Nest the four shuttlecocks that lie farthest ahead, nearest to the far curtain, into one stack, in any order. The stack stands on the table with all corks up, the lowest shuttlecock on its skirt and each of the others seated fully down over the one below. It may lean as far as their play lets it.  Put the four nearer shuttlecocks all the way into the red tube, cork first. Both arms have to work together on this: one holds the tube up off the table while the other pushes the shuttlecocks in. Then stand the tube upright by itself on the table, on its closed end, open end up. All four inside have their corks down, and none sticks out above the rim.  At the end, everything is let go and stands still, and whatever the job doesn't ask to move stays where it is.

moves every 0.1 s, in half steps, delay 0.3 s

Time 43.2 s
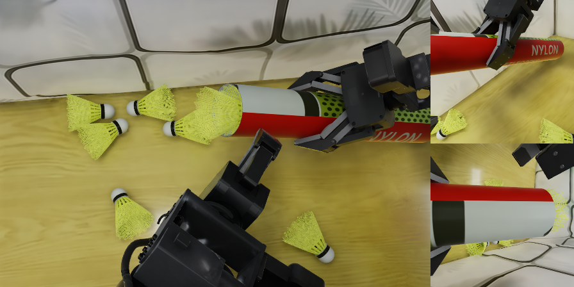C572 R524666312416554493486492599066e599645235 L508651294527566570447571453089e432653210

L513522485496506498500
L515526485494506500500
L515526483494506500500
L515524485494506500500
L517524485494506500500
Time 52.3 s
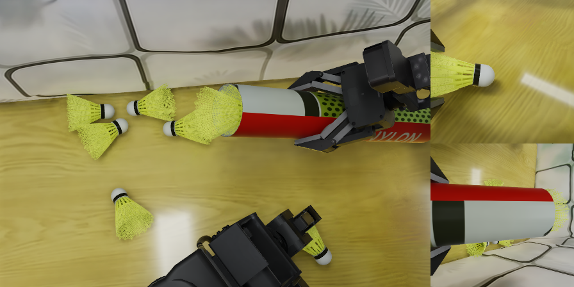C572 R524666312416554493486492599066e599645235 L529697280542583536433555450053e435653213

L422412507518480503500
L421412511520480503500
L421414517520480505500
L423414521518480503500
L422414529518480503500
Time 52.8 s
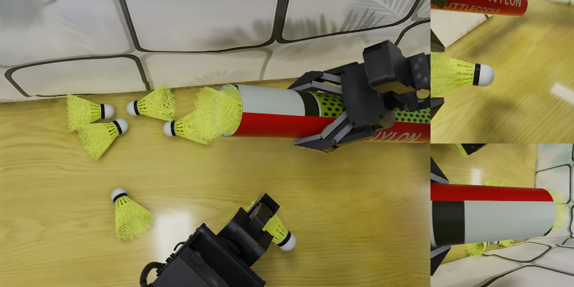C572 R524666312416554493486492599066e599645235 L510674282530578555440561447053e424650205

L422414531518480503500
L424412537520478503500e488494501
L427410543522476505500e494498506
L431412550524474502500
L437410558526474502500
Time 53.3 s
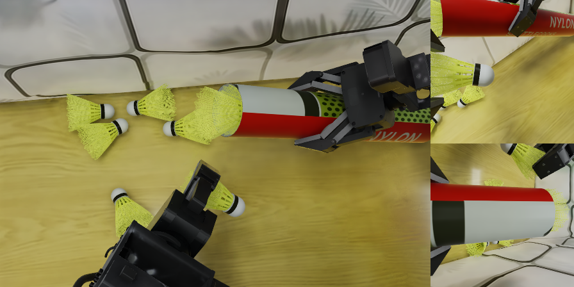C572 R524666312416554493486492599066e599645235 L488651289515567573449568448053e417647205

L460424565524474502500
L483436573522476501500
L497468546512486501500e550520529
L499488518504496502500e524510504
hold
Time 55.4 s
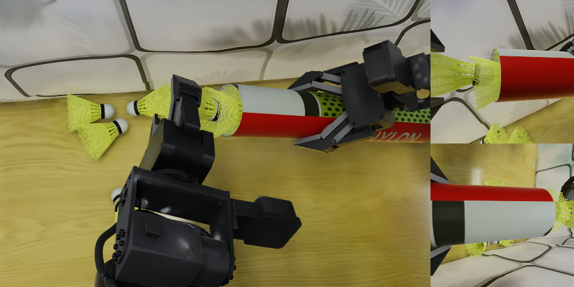C572 R524666312416554493486492599066e599645235 L486637308493550587459578452053e436654211

L516510503
L514508501
L512508501e497498510
L510506501e493498512
L508504503
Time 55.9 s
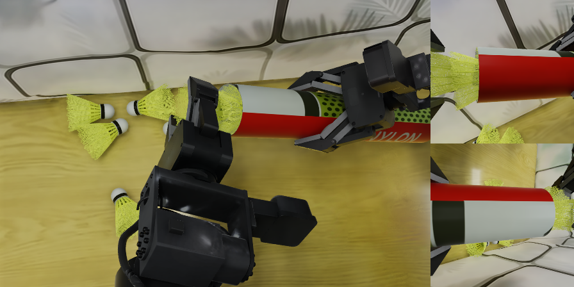C572 R524666312416554493486492599066e599645235 L491640308493550587459577452053e440655212

L508504501
L508506501
L510504501
L510504501
L510504501e495498512
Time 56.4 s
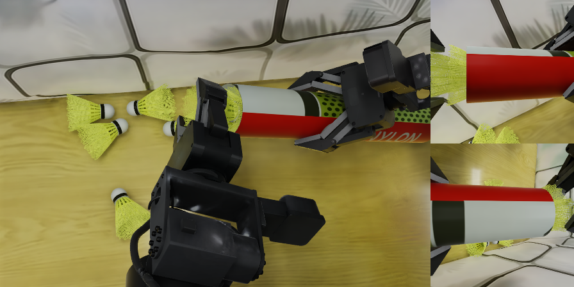C572 R524666312416554493486492599066e599645235 L493641309493550586459577452053e440655213

L508506501e493498514
L508506501
L508506501
L510504501
L510502501
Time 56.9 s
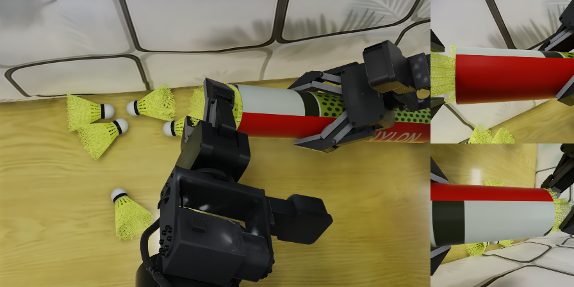C572 R524666312416554493486492599066e599645235 L495643309493550586459577452053e441655215

L508502501e495498510
L504500500e491496511
hold
hold
hold
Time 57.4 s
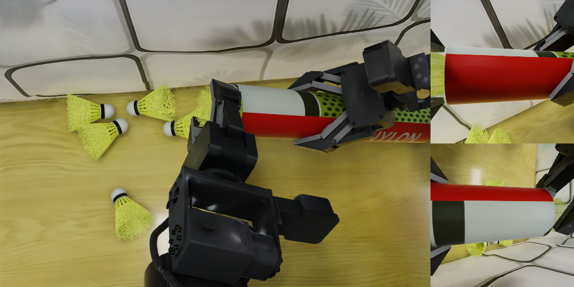C572 R524666312416554493486492599066e599645235 L496644309493550586459578452053e441655215

hold
L500500500500502500536
L500500500500502500536
L500498500502500500526
L500500500502500500508
hold
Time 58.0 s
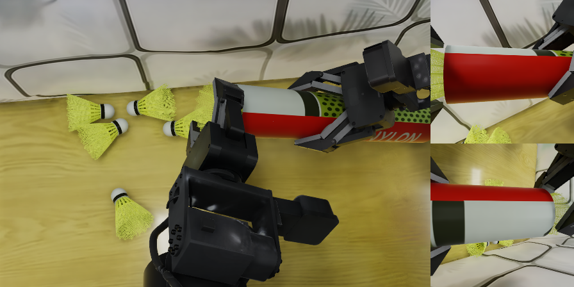C572 R524666312416554493486492599066e599645235 L497644309493550586458577452072e440654216

hold
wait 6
L483486485494500504500
L466472472491502509500
L465474478495502508500
L469490488496502506500
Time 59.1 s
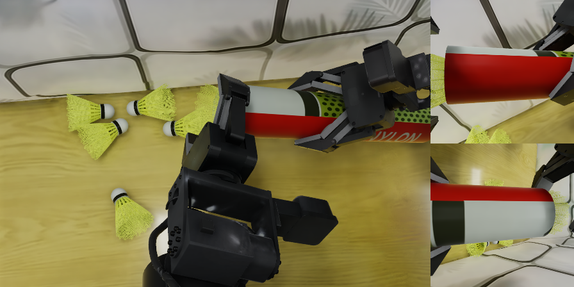C572 R524666312416554493486492599066e599645235 L496644309493550586458577452088e439654216

L473502490494502506500
L471504490492502506500e489500479
L471504488492502506500e492502474
L471504488494500504500
L471504488494500504500
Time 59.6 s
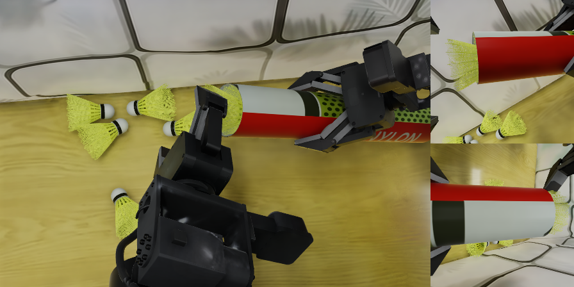C572 R524666312416554493486492599066e599645235 L489642304491556583451570448088e432652216

L475504490494500504500
L481508491496500504500e497502476
L483516489496502504500e502502466
L485522487494500504500
L483522487496500504500
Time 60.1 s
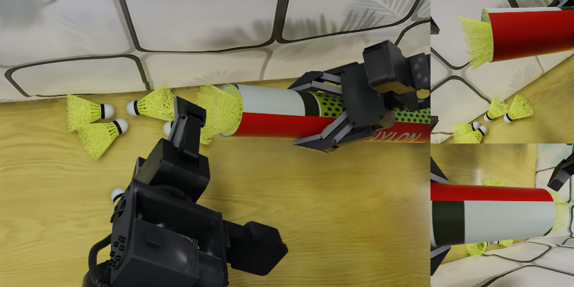C572 R524666312416554493486492599066e599645235 L482644301490560579448565444088e429652212

L483522489496500504500
L481522489496500504500
L483520489496502504500e496498470
L485520487496502504500e498498466
L487522485496500502500
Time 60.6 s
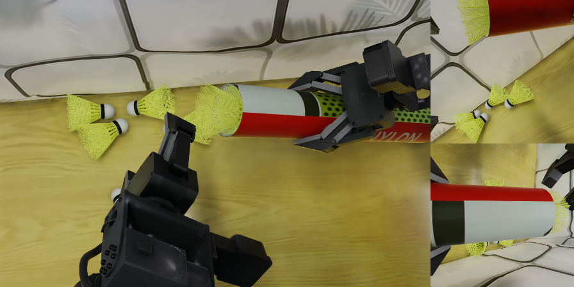C572 R524666312416554493486492599066e599645235 L479650298488562577445560443088e427651205

L489522487498500504500
L489522487498500504500
L491526487496500504500
L491526487
L491526487498502504500e498494470
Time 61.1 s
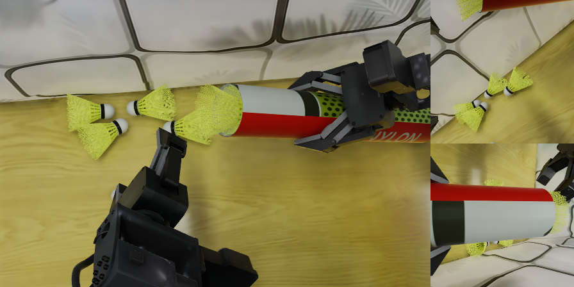C572 R524666312416554493486492599066e599645235 L476655295487564576442557442088e425650199

L491526485496502504500e498494470
L487526485496500504500
L489524487498500506500
L491526487
L495526484498502504500
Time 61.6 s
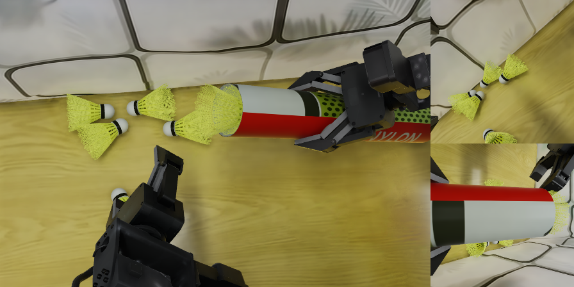C572 R524666312416554493486492599066e599645235 L474662292486566574440554441088e423649193

L495526482
L493526484498500504500
L495526484498500504500
L495526484498502504500
L495526484498502504500
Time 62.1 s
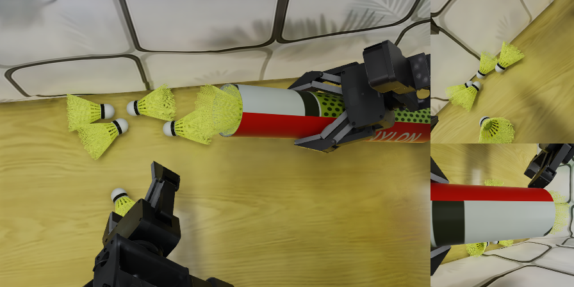C572 R524666312416554493486492599066e599645235 L472668288484566574438551441088e421647189

L495516490
L497516490498500504500
L497518488
L497526484498500504500
L495526482498502504500
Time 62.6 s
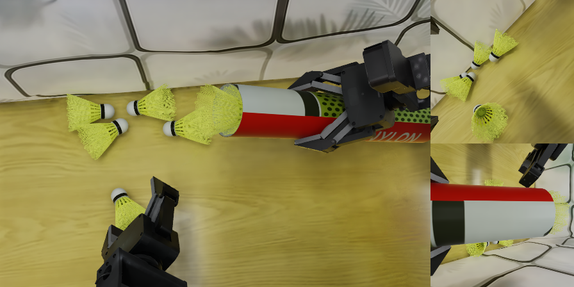C572 R524666312416554493486492599066e599645235 L471674285483566573436548441088e419645185

L497526484498502504500
L495526484498500506500
L497526484
L499524484498502504500
L499514490
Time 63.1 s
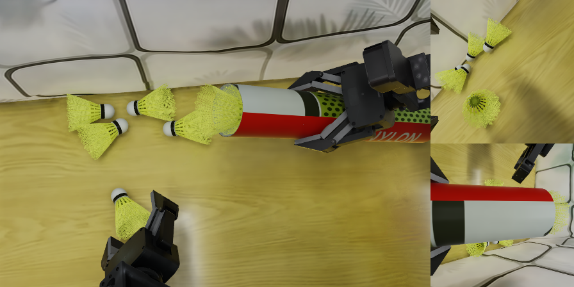C572 R524666312416554493486492599066e599645235 L470680281481567572433545441088e419644183

L498512492
L498516492500500504500e509500487
L497520490e509500485
L500516492
L498514494500500502500
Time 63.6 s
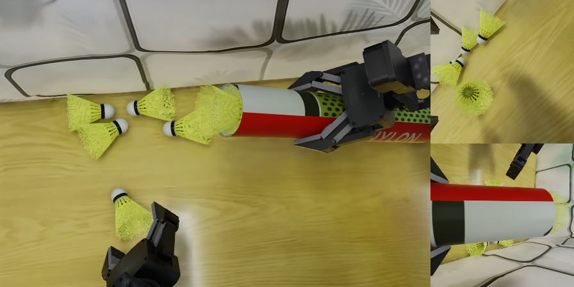C572 R524666312416554493486492599066e599645235 L470684278480567572432543441088e419643181

L500512494
L500512494498500502500
L500510494
L500508496500500502500
L502508496
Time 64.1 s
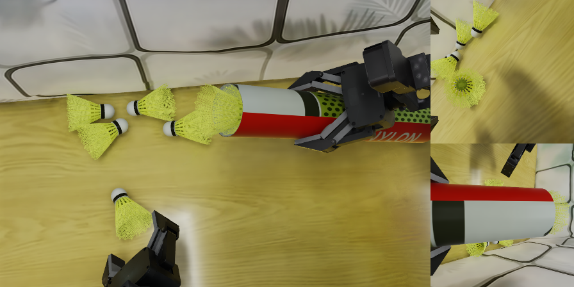C572 R524666312416554493486492599066e599645235 L469689276479567571431541441088e420643178

L502508496500500502500
L502508496
L500508496
L500508496500500502500
L500506496
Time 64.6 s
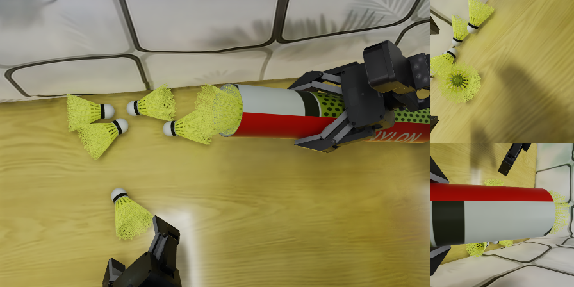C572 R524666312416554493486492599066e599645235 L469691275478567571430540441088e420643178

L502508496
L502508496500500502500
L502508496
L502504498
hold
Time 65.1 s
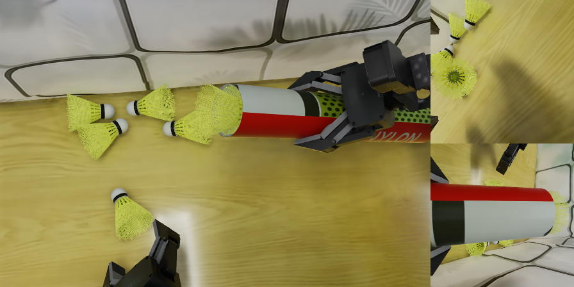C572 R524666312416554493486492599066e599645235 L469693274477566571429539441088e421643177

hold
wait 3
L499508508
L497516518
L493516522500498500500
L493514522500496502500
